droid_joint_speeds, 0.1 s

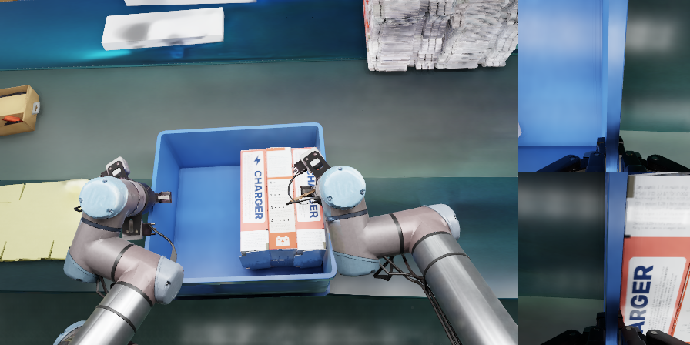R joints 102 -102 127 -139 -94 9, 431 -93 226, 41 2 -91, -5 100 0, 13. L joints 69 -116 135 -131 -80 -22, 413 338 225, 41 3 -91, -5 100 1, 13. Camera -7 -14 1160, 46 8 -88, 3 -100 -8

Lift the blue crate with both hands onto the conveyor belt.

[-0.08, 0.56, -0.56, 0.03, 0.01, -0.02, 1.00, 0.21, 0.73, -0.55, -0.22, -0.10, 0.20, 1.00]
